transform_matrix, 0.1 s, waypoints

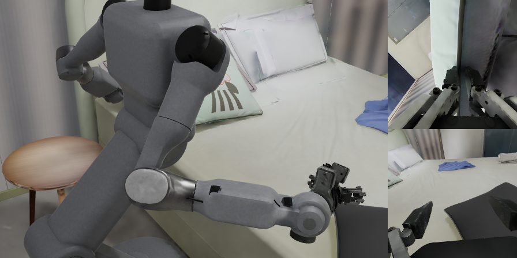R 300 -448 279, 88 39 -26, 40 -92 -2, 88. L 428 630 173, 99 -3 -10, -6 60 -80, 12. Camera -640 -1130 999, 49 74 -46, 83 -56 0
right matrix: 0.248 0.400 0.883 0.300 0.085 -0.916 0.391 -0.448 0.965 -0.022 -0.261 0.279; gripper: 0.088
left matrix: -0.082 -0.061 0.995 0.428 -0.797 0.603 -0.028 0.630 -0.598 -0.795 -0.098 0.173; gripper: 0.012

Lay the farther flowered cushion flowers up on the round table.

left matrix: -0.077 -0.057 0.995 0.429 -0.796 0.605 -0.027 0.631 -0.601 -0.794 -0.092 0.176; gripper: 0.000
